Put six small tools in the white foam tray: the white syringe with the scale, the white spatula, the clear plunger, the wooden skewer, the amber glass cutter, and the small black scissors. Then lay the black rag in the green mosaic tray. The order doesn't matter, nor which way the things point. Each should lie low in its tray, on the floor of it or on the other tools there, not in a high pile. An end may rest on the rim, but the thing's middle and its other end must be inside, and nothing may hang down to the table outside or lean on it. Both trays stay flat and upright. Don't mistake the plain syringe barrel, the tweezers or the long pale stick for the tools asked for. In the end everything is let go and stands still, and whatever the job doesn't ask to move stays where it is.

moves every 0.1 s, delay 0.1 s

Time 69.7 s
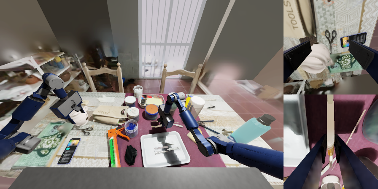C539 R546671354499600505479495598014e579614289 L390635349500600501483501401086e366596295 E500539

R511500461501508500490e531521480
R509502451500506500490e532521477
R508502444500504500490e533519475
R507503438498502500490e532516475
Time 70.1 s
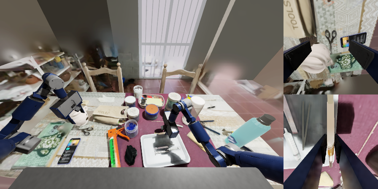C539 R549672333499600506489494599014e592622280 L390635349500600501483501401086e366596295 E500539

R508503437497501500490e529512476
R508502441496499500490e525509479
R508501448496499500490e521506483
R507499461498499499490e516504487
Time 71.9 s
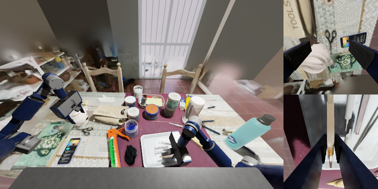C539 R553675302500600500489499599014e607628267 L390635349500600501483501401086e366596295 E500539

R500504500
R500504500
R500504500
R500504500
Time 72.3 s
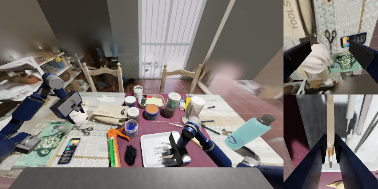C539 R553676302500600500489499599014e607628266 L390635349500600501483501401086e366596295 E500539

R500504500
R500504500
R500504500
R500502500
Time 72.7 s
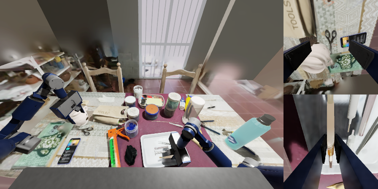C539 R553678302499600500489499599014e607629266 L390635349500600501483501401086e366596295 E500539

hold
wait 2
R500500500499500500514
R500500500499500500511
hold
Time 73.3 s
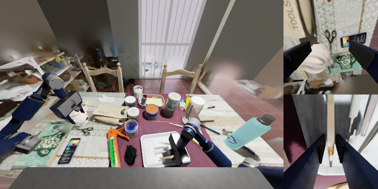C539 R553679301500600500489500599024e607629266 L390635349500600501483501401086e366596295 E500539

hold
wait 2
R500494500
R500488500
R500487501
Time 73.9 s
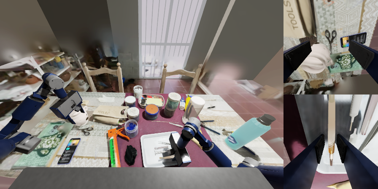C539 R553676301500600499488501599026e607628267 L390635349500600501483501401086e366596295 E500539

R500487500
R500486500
R499486500
R500487500
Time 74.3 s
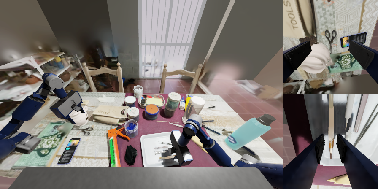C539 R553671301500600499488501599026e606627269 L390635349500600501483501401086e366596295 E500539

R500491501
R500496501
hold
hold
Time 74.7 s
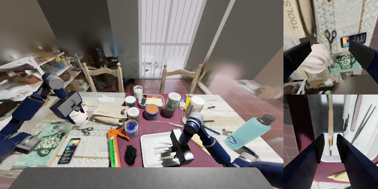C539 R553668301500600499488501599026e605627271 L390635349500600501483501401086e366596295 E500539

hold
R499501502e500500500
R498502510501502500500e498499503
R496503521501503501500e496497507
R495503530501503501500e493495512
R495504538501504500500e490493516
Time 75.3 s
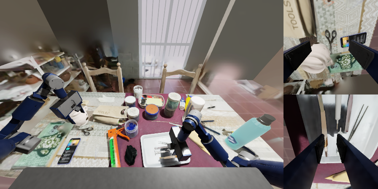C539 R552669308499600500491500600026e603626273 L390635349500600501483501401086e366596295 E500539

R495504544501506500500e487490519
R495504549501506500500e486488521
R496504552501506500500e485485523
R497503553501506501500e484484523
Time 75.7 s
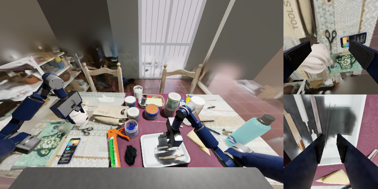C539 R550671327499600502500498600026e598621282 L390635349500600501483501401086e366596295 E500539

R497502552501505501500e483481524
R498503548500504500500e482479523
R499502546500504500500e481477523
R498502541500503500500e482477521
